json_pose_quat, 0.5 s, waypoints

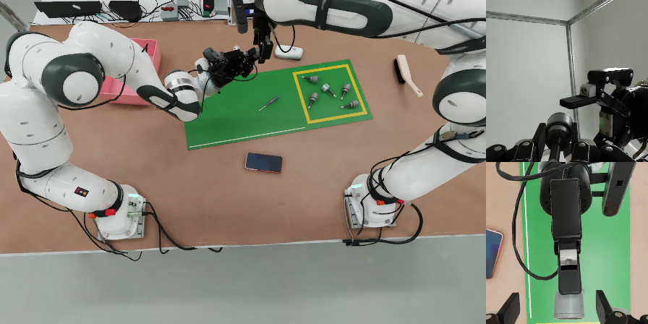R 414 -58 382, -2 8 -100, 99 13 -1, 77. L 424 -46 366, 14 -83 54, -9 54 84, 29. Camera -174 26 1018, 31 -2 -95, -4 -100 1
{"right": {"position": [0.414, -0.058, 0.382], "rotation": [0.036, -0.658, -0.752, -0.024], "gripper": 0.077}, "left": {"position": [0.424, -0.046, 0.366], "rotation": [0.875, 0.476, 0.040, 0.071], "gripper": 0.029}}

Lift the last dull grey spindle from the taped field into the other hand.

{"right": {"position": [0.426, -0.063, 0.381], "rotation": [0.018, -0.659, -0.751, -0.018], "gripper": 0.076}, "left": {"rotation": [0.876, 0.476, 0.040, 0.071], "gripper": 0.000}}
